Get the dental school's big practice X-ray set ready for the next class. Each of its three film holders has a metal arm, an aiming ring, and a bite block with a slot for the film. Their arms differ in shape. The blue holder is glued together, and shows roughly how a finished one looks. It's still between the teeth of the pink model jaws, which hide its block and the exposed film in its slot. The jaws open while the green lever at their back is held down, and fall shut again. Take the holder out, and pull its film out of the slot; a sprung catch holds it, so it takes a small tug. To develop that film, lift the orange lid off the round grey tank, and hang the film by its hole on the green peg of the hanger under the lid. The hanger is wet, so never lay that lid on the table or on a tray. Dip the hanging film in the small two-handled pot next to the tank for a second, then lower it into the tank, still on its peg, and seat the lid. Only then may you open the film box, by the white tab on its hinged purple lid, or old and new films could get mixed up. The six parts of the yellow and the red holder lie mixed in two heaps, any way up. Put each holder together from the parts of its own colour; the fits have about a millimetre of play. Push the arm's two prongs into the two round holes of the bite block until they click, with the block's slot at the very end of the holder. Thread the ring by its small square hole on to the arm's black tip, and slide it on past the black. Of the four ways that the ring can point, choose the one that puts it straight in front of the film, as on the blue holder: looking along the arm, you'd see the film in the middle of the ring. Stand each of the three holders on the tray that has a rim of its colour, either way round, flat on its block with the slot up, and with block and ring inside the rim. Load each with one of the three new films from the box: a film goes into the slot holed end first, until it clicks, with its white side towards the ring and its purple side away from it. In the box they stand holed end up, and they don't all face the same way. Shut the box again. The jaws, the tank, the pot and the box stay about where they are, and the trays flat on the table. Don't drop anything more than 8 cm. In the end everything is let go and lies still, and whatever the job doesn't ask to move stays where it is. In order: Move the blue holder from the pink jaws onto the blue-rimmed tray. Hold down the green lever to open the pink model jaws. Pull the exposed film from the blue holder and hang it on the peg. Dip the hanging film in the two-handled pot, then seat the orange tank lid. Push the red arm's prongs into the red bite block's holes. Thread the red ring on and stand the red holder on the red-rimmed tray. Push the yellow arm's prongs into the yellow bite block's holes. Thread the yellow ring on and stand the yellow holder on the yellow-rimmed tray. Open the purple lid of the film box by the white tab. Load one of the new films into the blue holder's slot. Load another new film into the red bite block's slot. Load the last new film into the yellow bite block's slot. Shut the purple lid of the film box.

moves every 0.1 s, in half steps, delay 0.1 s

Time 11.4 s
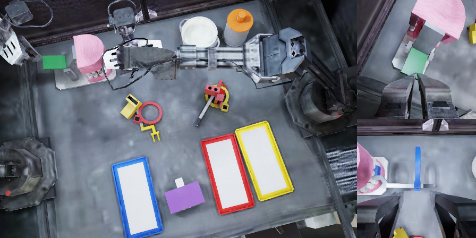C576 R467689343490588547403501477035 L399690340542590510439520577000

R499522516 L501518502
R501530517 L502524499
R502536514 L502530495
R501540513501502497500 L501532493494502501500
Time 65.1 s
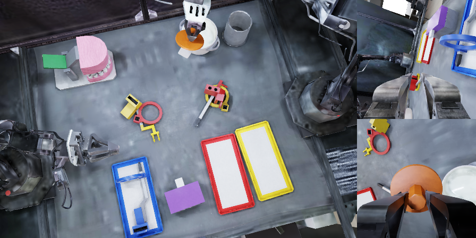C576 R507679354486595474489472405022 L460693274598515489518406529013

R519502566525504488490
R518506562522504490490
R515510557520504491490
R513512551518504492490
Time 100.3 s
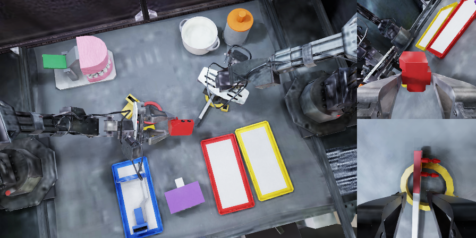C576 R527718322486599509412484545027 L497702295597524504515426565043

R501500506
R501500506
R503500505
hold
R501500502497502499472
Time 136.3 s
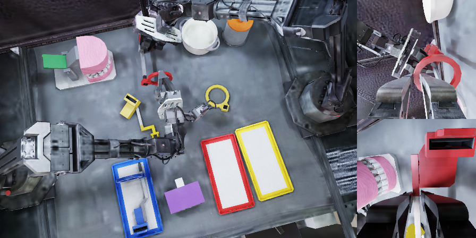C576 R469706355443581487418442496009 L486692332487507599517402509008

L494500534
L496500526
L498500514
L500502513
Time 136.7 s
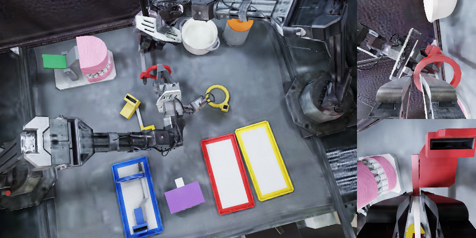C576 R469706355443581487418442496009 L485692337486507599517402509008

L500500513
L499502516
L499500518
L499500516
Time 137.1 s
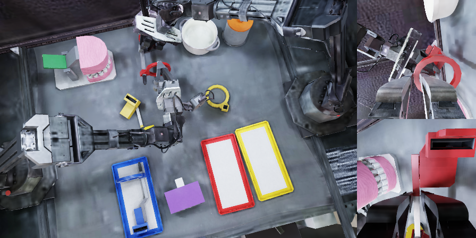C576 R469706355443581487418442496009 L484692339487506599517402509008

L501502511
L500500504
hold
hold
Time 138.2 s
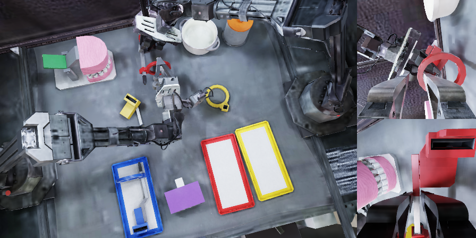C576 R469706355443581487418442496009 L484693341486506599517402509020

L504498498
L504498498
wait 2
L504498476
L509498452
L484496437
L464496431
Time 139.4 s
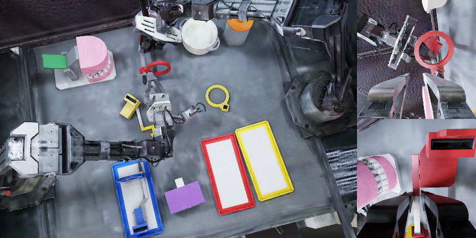C576 R469706355443581487418442496009 L475692328486506599517402509020

L449492462
R511498486501500497492 L447492461
R520492471502500495492 L436492457
R525488458504498494492 L425490451
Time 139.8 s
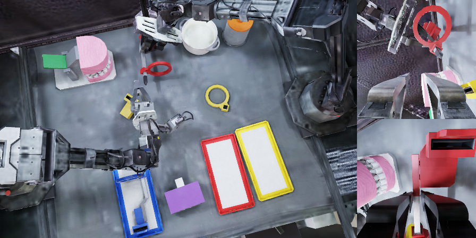C576 R471706354445582487417444496009 L466691321486506599517402509020

R517490466 L448494463
R525490458502498495492 L443494462
R536490448502500490492 L434492458
R542486434504498489492 L423490452
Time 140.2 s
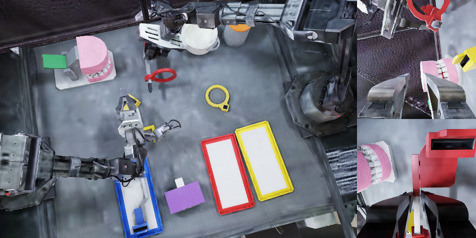C576 R475704347448585488415447495009 L457689315486506599517402509020

R529490449503496492492 L446494463
R531494448503496492492 L442494465
R539496447502498490492 L432492463
R547494434504498489492 L424488454
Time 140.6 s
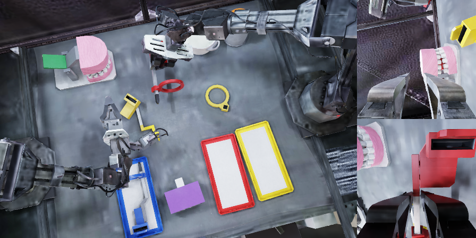C576 R481702338452587489413451492009 L448687308486507599516402509020

R548492423503494488492 L432488457
R548496423503494488492 L439490464
R551498428505496487492 L442490469
R551500430505496487492 L459496482
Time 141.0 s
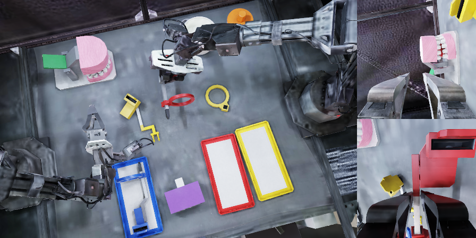C576 R489699324458590489410457490009 L439685301487507599516402509020

R551502428505496487492 L473500490
R551504428505496487492 L482502499
R534506454504498489492 L485504500
R536508455504498489492 L485504500
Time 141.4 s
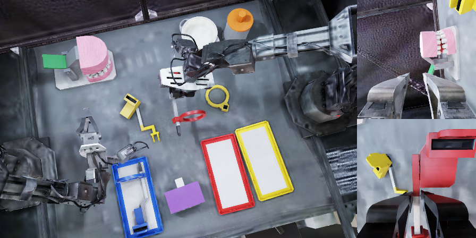C576 R496698312464593490408462487009 L437684300487507599516402509021

R541510450504498489492 L485504500
R550510435505496487492 L489502501
R535510451504496489492 L496500500
R537514452504496489492 L497500499
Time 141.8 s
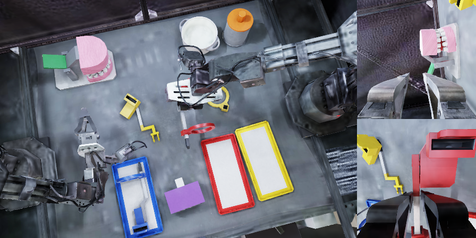C576 R502697302468594491407467485009 L436684300486506599517402509021

R541514450504498489492
R549514438505498487492
R551516430507496486492
R551518430507496486492
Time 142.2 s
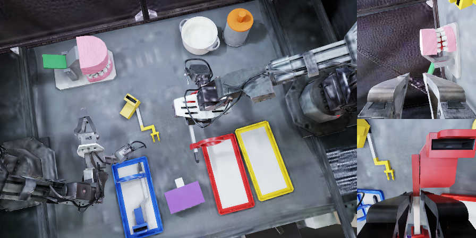C576 R509698293473596492405472484009 L436684300486506599517402509021

R548520441507496486492
R547522443507496486492
R548524441507498486492
R541526450506498489492
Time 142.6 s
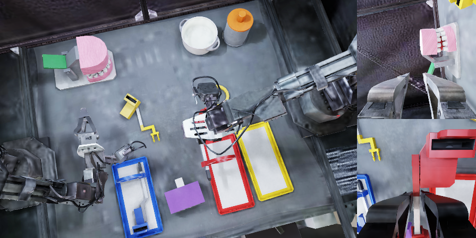C576 R516698282479598494404478482009 L435684300486506599517402509021

R542532448508498488492
R542538452507498486492
R537540461507498486492
R530542469508498488492
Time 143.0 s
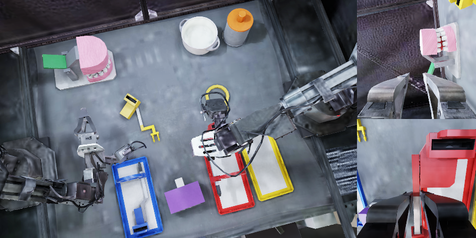C576 R522700272483598495404482480009 L435684300486506599517402509021

R524542476508500488492
R520542477507500490492
R518538481507500490492
R510530489506500493492
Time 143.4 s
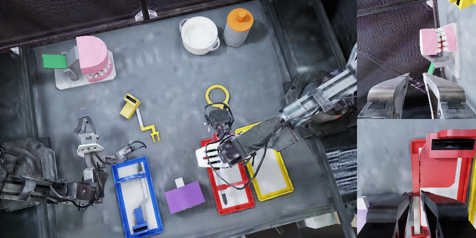C576 R525704268487599496403486479009 L435684300486506599517402509021

R506532495505500496492
R505532497505500496492
R505536497505500496492
R510538498506500493492
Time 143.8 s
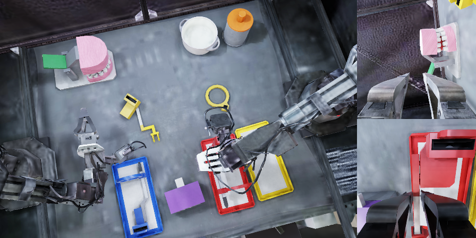C576 R525706266487599496403486479009 L435684300486506599517402509021

R511540499506500493492
R512538501506500493492
R512534503506500493492
R511530504506502493492
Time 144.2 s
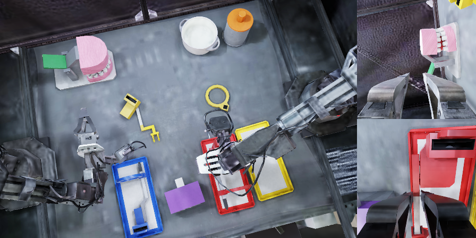C576 R526708265487599496403487478009 L435684300486506599517402509021

R509526505506502493492
R510524507506500493492
R509524505506500495492
R507524506505500496492
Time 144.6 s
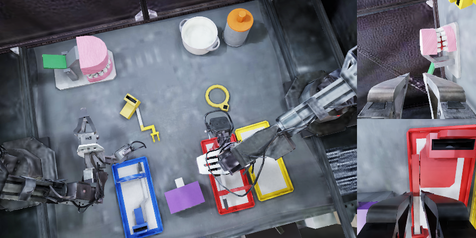C576 R526709265488599497403488479009 L435684300486506599517402509021

R506518504
R504512505
R502506504
hold
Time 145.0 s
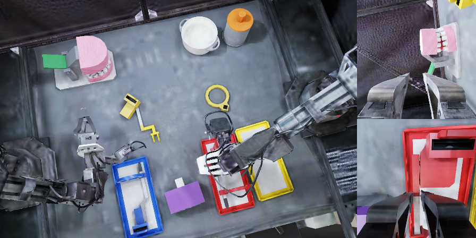C576 R527711265490599498403489478009 L435684300486506599517402509021

hold
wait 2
R500512500501502497492
R500522500502502495492
R500522500
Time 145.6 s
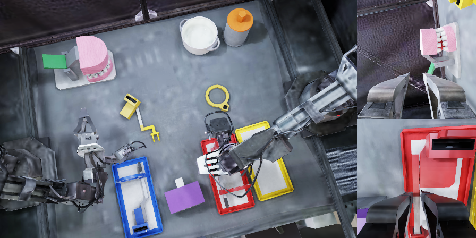C576 R527713266491600499403491479009 L435684300486506599517402509021

R497518499500500496492
R495514498
R493514499498502496492
R492506497
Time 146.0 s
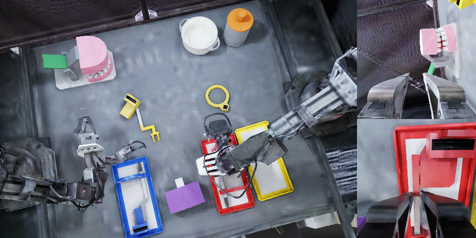C576 R528717266495600500402495479009 L435684300486506599517402509021

R490504498
R488506499500502500492
R489504501
R489500501
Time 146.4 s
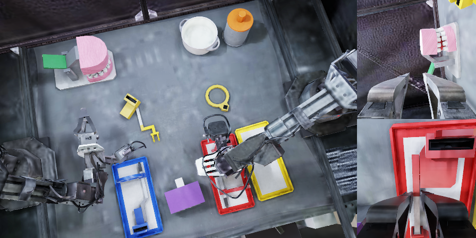C576 R528719266496600501402496479008 L435684300486506599517402509021

R491498500
R491498500
R491500500
R492500502
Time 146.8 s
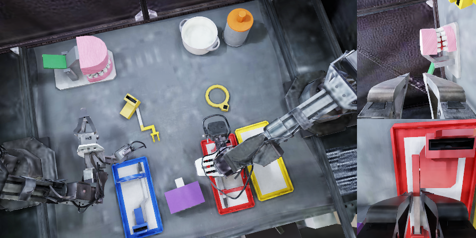C576 R528719265496600501402496479008 L435684300486506599517402509021

R494498501
R496498502498500501514
R496498502498500501514
R498500501499500498511
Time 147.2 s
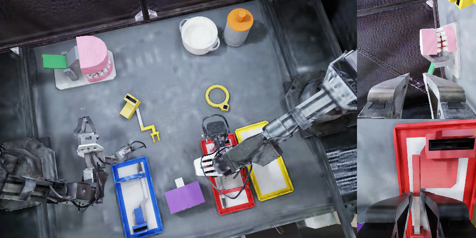C576 R527719266495600500402495480020 L435684300486506599517402509021

hold
R504498498
R503498497
hold
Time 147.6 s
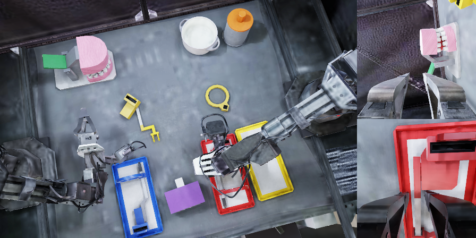C576 R527719266496600500402496480021 L435684300486506599517402509021

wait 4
L502500499497492493500
L501502497493486485500
L504502494489478476500
L505502496486472469500
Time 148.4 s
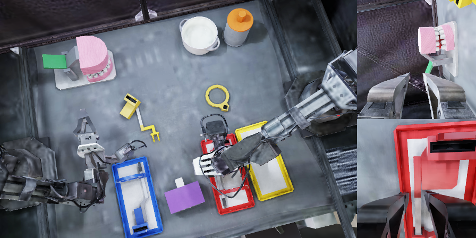C576 R527719266496600500402496480021 L435685299481510598512401512021

L505502496484470465500
L505502496483468464500
L506504495482468462500
L508506494482468462500
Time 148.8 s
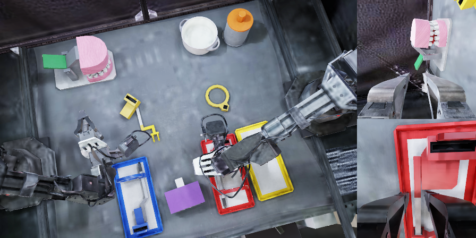C576 R527719266496600500402496480021 L434687298467523591491403521021

R503478501 L508506494482468462500
R504454500 L510506493482470462500
R493432508495504503500 L511508495483470464500
R483420515490508502500 L511508495483470464500
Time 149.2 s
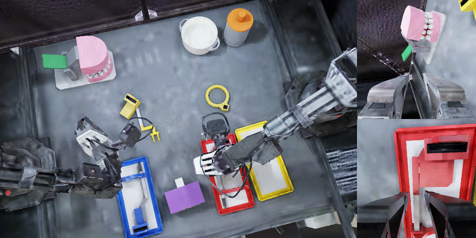C576 R527713266497600500402497480021 L433689297457538582469409527021

R482440517492508502500 L512504497489480472500
R465458534489516501540 L513502499490482474500
R453468546485520500540 L514502496490482474500
R443470557480524500527 L513502499489480472500
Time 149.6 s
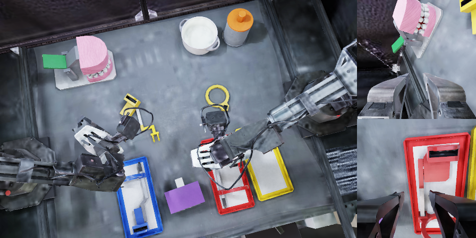C576 R523705270497600494401496486053 L433692295453549573454415527021

R438474562478524501508 L514502498489480472500
R437478560478524501500 L514504498489478472500
R439480559480524500500 L515504500489478472500
R440490561482524499500 L515504500489480472500
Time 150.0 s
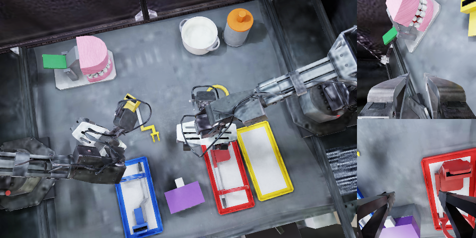C576 R513701281494598482400494501061 L433694294451559564441423526021

R440496561481524498500 L515504500489480472500
R440498561481522498500 L515502500489480472500
R440498561481522498500 L515504500488478470500
R438498562479524498500 L515504500488478470500
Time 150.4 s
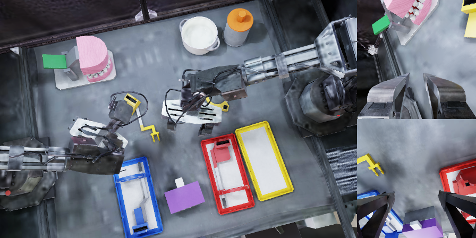C576 R503700291492596473401496514061 L433696293452569554429433523021

R438498562479524498500 L518504501491478471500
R438500562479524498500 L517504499491480471500
R438500562480522500500 L517504499489480472500
R439500559482522499500 L513506500489480472500
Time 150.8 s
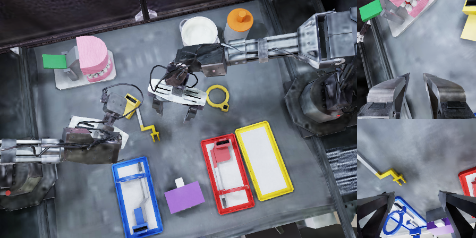C576 R493699301489592463404499527061 L434698292456579543418445517021

R437500560479524498500 L513508500489478472500
R435500559479524498500 L509510500489476472500
R444502555482522499500 L506510499491480476500
R443502553482522499500 L508510498490478474500
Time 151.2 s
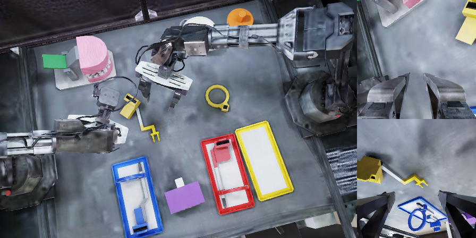C576 R483700311484588455408503539061 L435701291463587533410458509021

R438502551480524500500 L508514498487476473500
R450502540482518499500 L507510501489482476500
R451506538482518499500 L508510503491480476500
R452508531485518500500 L511510499490480474500
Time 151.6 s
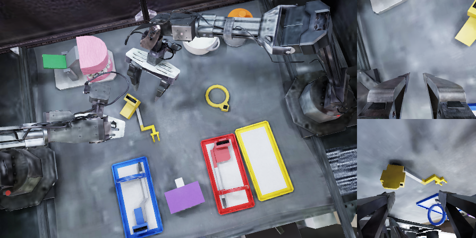C576 R474701318480583449412508548061 L436704289471593523405470500021

R457508526487516500500 L509510500491480476500
R465512516489514501500 L509512500491480476500
R472514506492510502500 L509512500492480477500
R476514500494508501500 L510510502492482477500
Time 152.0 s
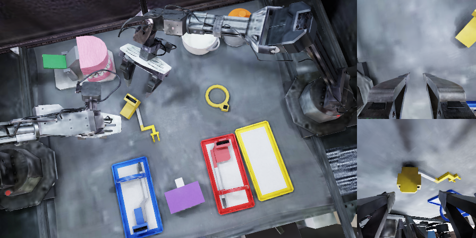C576 R468704321476580445416511553061 L436707288480597514402482489021

R482508499494506501500 L508506503494488483500
R487500501496504502500 L508506503494486483500
R492496502 L510510502493486479500
R495494503 L508512503492482477500
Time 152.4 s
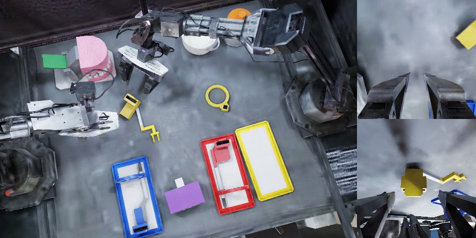C576 R467706321476579444417512554061 L437709287488599508402490481021

R494494501 L509506505494488483500
R494494501 L509506505494488483500
R496496502 L508510503493488481500
L509506505497490484500
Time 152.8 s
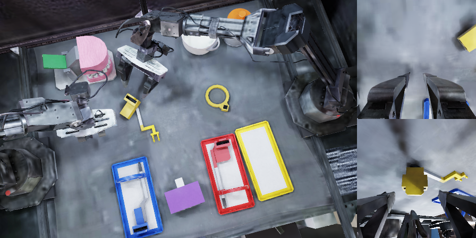C576 R466706320475579444417512554061 L437711287497600502404498472021

L508502507499494489500
L510496507
L508496507
L508496507
